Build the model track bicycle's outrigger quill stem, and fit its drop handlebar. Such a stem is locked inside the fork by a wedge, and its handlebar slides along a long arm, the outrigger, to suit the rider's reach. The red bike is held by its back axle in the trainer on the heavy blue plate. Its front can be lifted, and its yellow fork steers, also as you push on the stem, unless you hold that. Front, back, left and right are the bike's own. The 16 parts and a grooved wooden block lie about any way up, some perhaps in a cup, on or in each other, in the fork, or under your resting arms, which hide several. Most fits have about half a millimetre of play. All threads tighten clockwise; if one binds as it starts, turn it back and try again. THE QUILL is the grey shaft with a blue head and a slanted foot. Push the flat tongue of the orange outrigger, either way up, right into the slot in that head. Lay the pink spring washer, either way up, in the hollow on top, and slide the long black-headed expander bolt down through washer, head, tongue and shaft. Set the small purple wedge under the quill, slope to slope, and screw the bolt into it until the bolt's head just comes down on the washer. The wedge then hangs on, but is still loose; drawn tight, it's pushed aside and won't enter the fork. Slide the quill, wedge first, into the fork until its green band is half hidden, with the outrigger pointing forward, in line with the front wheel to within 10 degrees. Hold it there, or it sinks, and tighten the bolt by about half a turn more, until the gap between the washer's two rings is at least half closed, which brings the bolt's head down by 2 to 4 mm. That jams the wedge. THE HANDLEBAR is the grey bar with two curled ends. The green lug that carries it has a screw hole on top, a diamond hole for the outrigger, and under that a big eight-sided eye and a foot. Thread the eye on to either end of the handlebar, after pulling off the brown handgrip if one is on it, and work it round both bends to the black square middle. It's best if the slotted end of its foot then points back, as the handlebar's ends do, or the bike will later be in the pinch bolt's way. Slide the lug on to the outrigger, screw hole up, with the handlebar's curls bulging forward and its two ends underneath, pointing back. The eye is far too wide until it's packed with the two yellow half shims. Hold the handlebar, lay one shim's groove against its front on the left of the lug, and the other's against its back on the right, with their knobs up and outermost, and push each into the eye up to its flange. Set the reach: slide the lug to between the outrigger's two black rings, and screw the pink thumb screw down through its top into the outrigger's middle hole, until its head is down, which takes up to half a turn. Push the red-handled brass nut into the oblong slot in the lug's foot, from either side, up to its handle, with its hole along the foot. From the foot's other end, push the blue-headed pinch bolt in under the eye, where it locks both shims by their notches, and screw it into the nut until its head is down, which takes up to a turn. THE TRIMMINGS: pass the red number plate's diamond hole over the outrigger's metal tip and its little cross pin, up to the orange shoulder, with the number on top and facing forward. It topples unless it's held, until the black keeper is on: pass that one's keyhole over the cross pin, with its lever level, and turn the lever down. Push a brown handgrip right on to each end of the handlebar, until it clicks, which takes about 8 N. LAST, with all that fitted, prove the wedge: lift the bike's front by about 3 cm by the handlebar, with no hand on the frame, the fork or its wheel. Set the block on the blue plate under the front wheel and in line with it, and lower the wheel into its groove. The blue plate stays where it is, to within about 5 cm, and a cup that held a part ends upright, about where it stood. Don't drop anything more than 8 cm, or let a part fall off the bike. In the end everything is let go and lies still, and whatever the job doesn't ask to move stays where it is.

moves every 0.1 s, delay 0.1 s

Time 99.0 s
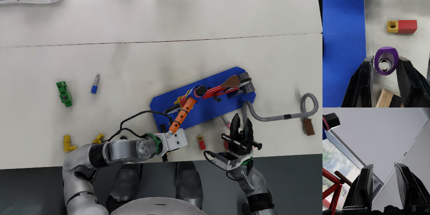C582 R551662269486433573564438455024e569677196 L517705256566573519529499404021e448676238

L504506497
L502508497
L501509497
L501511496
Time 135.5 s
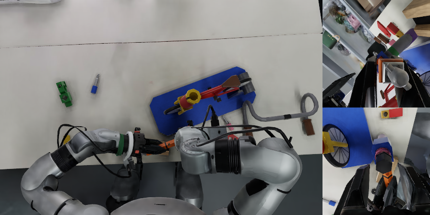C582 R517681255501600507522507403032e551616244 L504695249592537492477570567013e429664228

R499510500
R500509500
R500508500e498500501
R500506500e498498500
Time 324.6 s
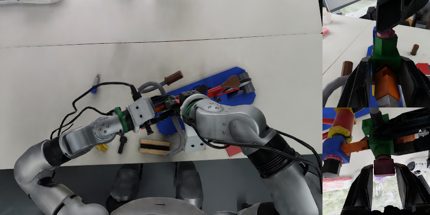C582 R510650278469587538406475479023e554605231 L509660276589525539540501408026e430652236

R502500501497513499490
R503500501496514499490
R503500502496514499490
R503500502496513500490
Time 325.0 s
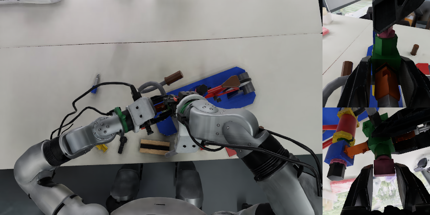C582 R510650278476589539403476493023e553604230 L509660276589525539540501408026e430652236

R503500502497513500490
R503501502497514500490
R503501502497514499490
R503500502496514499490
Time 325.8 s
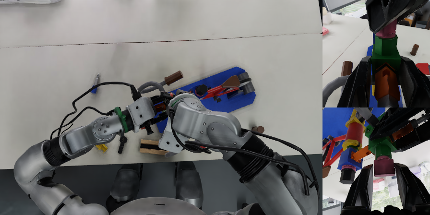C582 R510650277490592537404481521023e549602231 L509660276589525539540500408026e430652236

hold
hold
hold
R501500500500501500514
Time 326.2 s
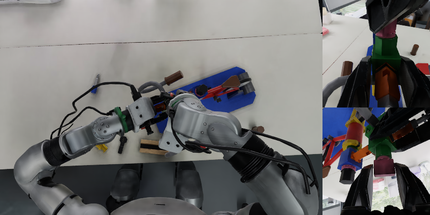C582 R510650277489592537404481520023e549602231 L509660276589525539540500408026e430652236

R501500500500501500512
R501500500500500500509
hold
hold
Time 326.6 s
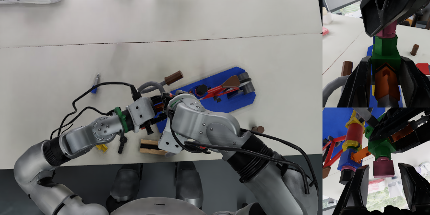C582 R510651277489592537404481520033e549602231 L509660276589525539540501408026e430652236

hold
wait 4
L500500500500500500514
L500500500500500500514
L500500500500500500511
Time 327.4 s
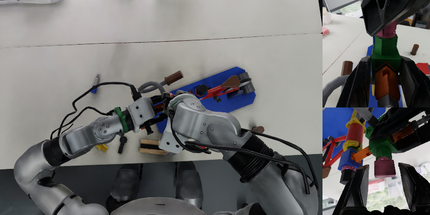C582 R510651277489592537404481520033e549602231 L509660276588526539540500408032e430652236

L500498500
L500498500
L500498500
L501498500
hold
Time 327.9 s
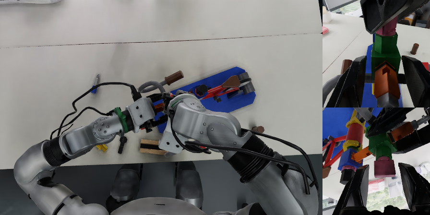C582 R510651277489592537404481520033e549602231 L509660276588526539540500408038e430652236

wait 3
R500495499 L495498498
R501491497 L490497496
R502485492 L483494492
R501482487 L479491489
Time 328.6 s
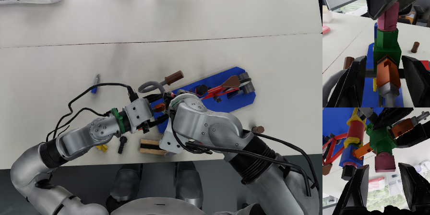C582 R511648277490592538404481520033e550602230 L506660275588527539541501409038e428650234

R507481492499498507500 L473488486
R513481499499496512500 L470486484
R524484505500496515500e533519499 L469487484501501500500
R530488506501496515500e533523499 L470488484
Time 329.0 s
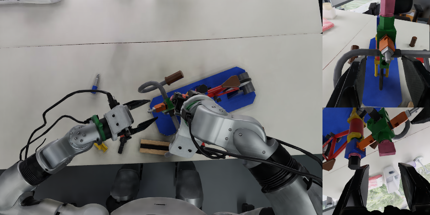C582 R515641276480590538406471519033e555603227 L495658271587528540542501409038e422643223

R525491505502497511500 L479490488501502499500
R523499497501498509500 L486503494501503504500
R526508491499500510500 L489516499501504510500
R526512490498501509500 L487525501499502513500
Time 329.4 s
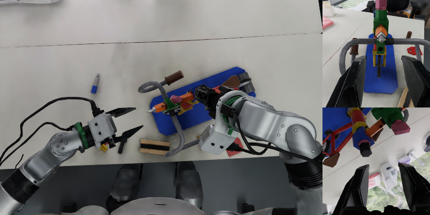C582 R526639277466585540412456519033e566610225 L488657266588531537538503408038e421633214

R518522486497500508500 L482532502497500516500
R515529483496499508500 L480534501496500517500
R512529482496499508500 L481532501495500515500
R509530482493496503500 L480531500495500515500
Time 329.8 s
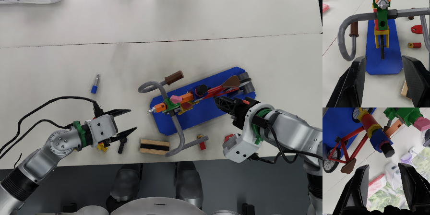C582 R535645273456580540420445524033e574618219 L484667266582546534534508406038e421634214

R510532481490494500500 L478530500494500516500
R510531481489493499500 L478529499495499516500
R509530478487493499500 L476529498494499516500
R508531475485493498500 L474530495493500518500
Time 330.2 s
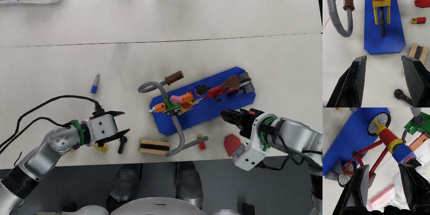C582 R540656267453584529420446527034e577623216 L478676265574561530531509405038e421635215

R505525478487494498500 L477525496493500515500
R500513487493496500500 L476523493492500516500
R497503494497497501500 L473523490490500518500
R496501497 L470521487489500521500
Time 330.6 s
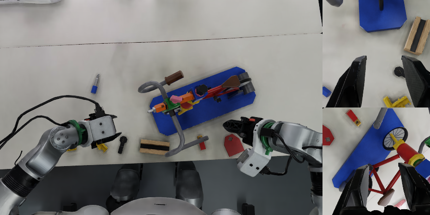C582 R543663262454587517418451530034e578625216 L471683263562575523527508404038e421636215

R496500498 L470518485489501522500
R495500498 L471512487491500523500
R495500498 L472508490494499523500
R496499498 L471506499498497523500
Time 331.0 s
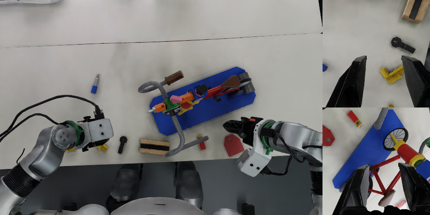C582 R543664261454587517418451530034e578625216 L462687260541590515523505403038e421636217

R497499498 L469506506502496523500
R497499499 L466511508502496524500
R499500499 L462516507501496525500
L462522498496498524500
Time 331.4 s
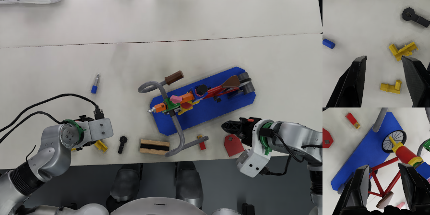C582 R542663261453587515418451529034e578624216 L453689261516597517521513403038e422638220

L462526488492499523500
L466525481489500519500
L472521479489501515500
L478516481490501512500
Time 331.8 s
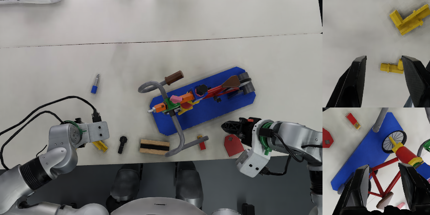C582 R542663261453587515418451529034e578624216 L443697258493599508517509402038e422640222

L485510488493500509500
L487507489494500507500
L488507489495500506500
L488506488495500506500
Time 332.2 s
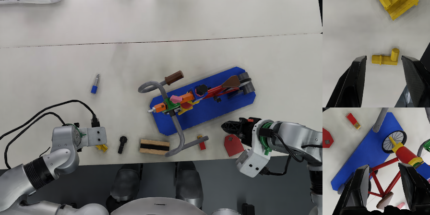C582 R542663261453587515418451529034e578624216 L438700254484599500515503401038e422641223

L490506489495500505500
L491505490495500505500
L491505491496500505500
L491505491496499504500
